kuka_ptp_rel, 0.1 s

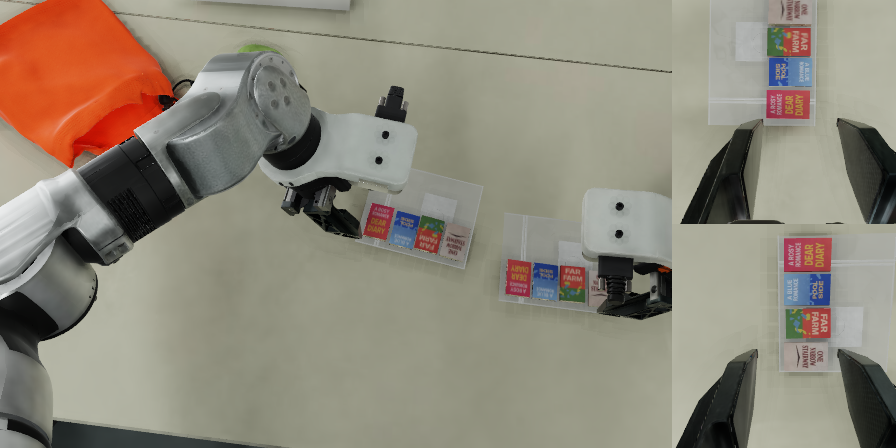R joints -69 -62 70 32 23 0 75, 307 -191 54, -7 39 -92, 100 9 -3, 41. L joints -69 34 -54 22 -12 32 -69, 328 16 51, -2 -50 -87, -100 4 -1, 41. Camera 65 -17 689, 36 8 -93, 22 -98 0

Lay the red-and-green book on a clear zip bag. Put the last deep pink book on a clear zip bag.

R: PTP_REL {A1 -0.14, A2 -1.19, A3 -0.16, A4 -1.21, A5 0.33, A6 0.26, A7 0.40}
L: PTP_REL {A1 0.07, A2 1.04, A3 0.33, A4 -1.81, A5 -0.44, A6 1.00, A7 -0.26}
L: GRIP(40.9)
